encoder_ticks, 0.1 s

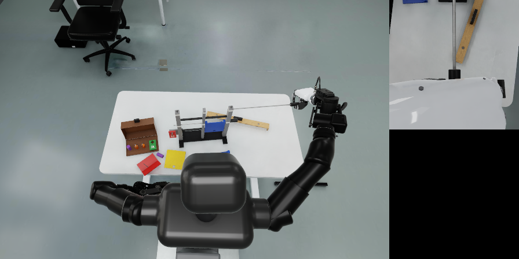R joints 112 -43 -63 34 -49 24 30, 538 -455 298, 0 33 -94, 99 11 4, 17, tips -54 118 196, -56 174 188, -64 128 153, -84 130 144, -104 131 134. L joints -24 37 1 -113 36 11 3, 122 -7 65, -17 -97 19, 63 -26 -74, 32, tips 38 125 192, 44 183 195, 56 130 159, 76 134 150, 96 137 141. Camera -93 30 1190, 47 2 -88, 3 -100 -1
3318,1554,1329,2433,1489,2327,2393,17,-54,118,196,-56,174,188,-64,128,153,-84,130,144,-104,131,134,1779,2471,2059,766,2460,2176,2080,32,38,125,192,44,183,195,56,130,159,76,134,150,96,137,141

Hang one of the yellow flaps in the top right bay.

3318,1554,1329,2433,1489,2327,2393,0,-54,118,196,-56,173,188,-64,128,153,-84,130,144,-104,131,134,1888,2513,2011,770,2406,2172,2047,37,38,125,192,44,183,195,56,130,159,76,134,150,96,137,141
